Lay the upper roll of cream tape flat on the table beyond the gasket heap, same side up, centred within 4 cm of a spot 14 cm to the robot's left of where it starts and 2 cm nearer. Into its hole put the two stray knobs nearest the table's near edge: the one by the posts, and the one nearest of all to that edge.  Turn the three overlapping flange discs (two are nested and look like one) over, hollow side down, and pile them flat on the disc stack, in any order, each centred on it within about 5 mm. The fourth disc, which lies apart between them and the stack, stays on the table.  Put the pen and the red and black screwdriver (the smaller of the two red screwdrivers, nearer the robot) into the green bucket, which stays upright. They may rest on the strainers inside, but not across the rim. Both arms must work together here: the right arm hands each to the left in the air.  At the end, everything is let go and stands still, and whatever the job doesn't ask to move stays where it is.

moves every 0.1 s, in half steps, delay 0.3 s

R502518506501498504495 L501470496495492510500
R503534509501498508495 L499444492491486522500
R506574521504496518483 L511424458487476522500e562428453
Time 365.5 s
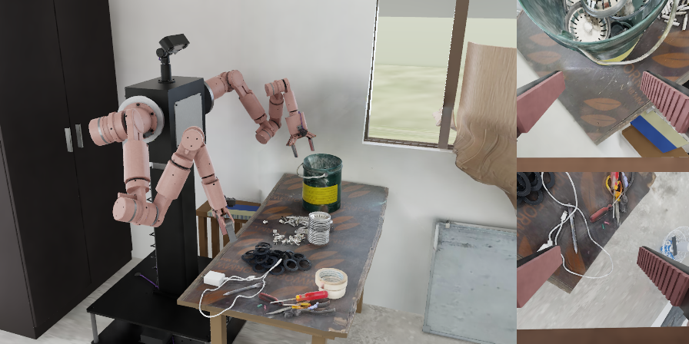C520 R479677585530595489532480408082e422649573 L552677789528595488414519453082e516650831

R509604531506494523486e488514513 L516418431485466518500e560418449
R508616535508492527477e496514518 L522436412491466505500
R508618533508492527486 L522458395495468498500
R510598533508494523483 L514476419497478497500e519464464
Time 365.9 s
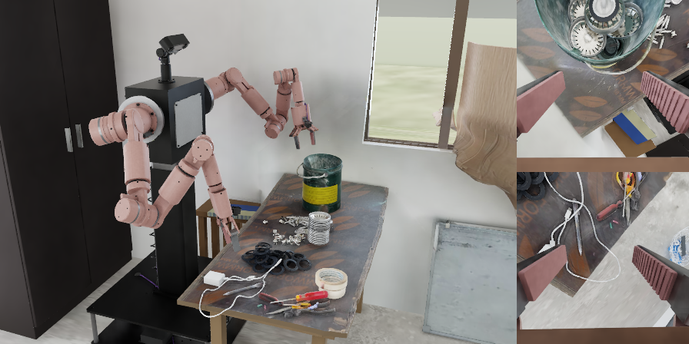C520 R481692591520598494538487408065e422652577 L553662782515597483423501436082e525639821

R508580527505496520491 L507486449497488497500e518468498
R504552518502496512491 L503496484
R501530510503498508500 L499500496
R501512502 Le507490519
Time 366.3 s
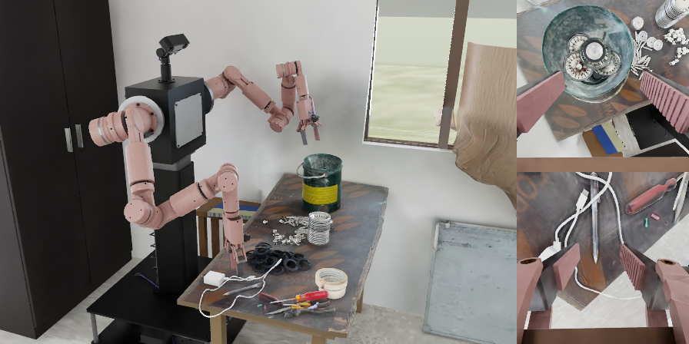C520 R482712597505600499542497409046e422655582 L557656766520596483435500424082e531630812

Le507490519
R501496496 L499502503
R501496496
R501498496
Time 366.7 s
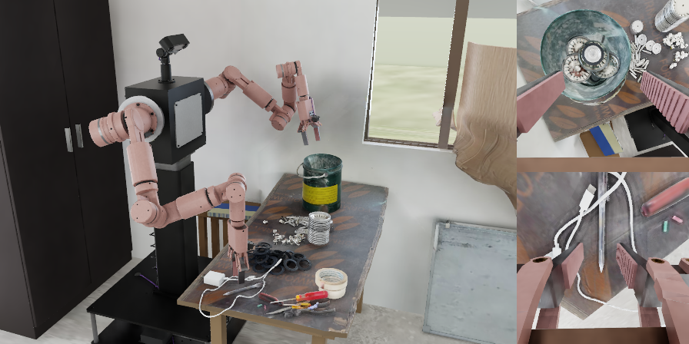C520 R483719599500600501543501410040e424656585 L557656765520596483436500423082e532628814

hold
hold
hold
hold
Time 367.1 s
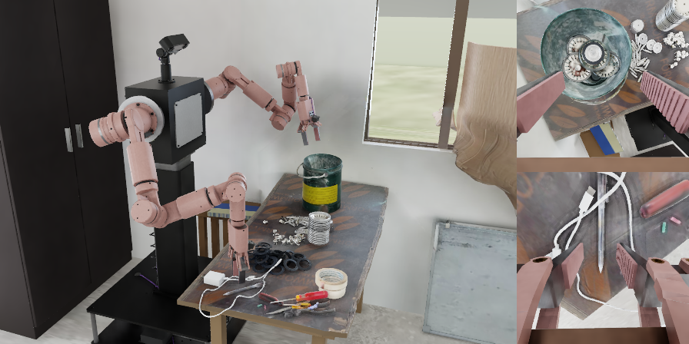C520 R483718599500600501543501410040e424656585 L557656765520597483436500423082e532628814

hold
R500514500500498500490
R500530500500498500490
R497540499500500500489
R498542501500500500495
R498534501
R498526501
R498518501
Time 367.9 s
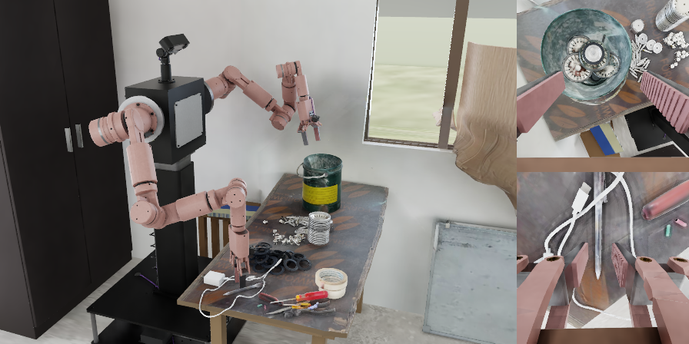C520 R484724598501600501544500410028e423657586 L557656765520596483436500423082e532627815

R498512501
R500506500
hold
hold
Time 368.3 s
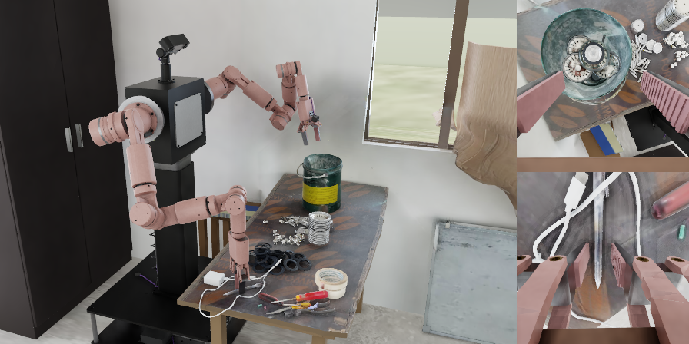C520 R484729598501600501544500410026e422658587 L557656765520596483436500423082e532627815

hold
R498502501
R498504501
R500504500
R500504500
R500500500
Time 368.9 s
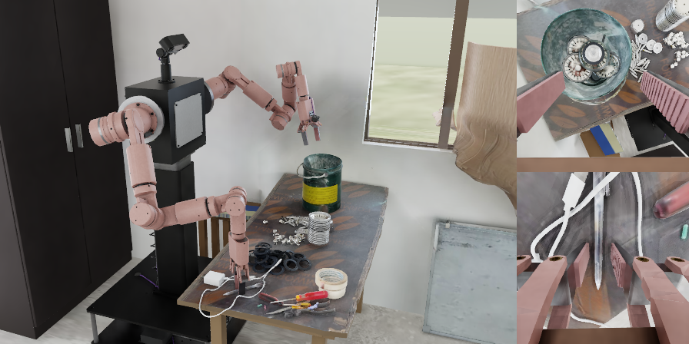C520 R484730598501600501544500410026e421658587 L557656765520596483436500423082e532627815

hold
hold
R498498501
R498496501
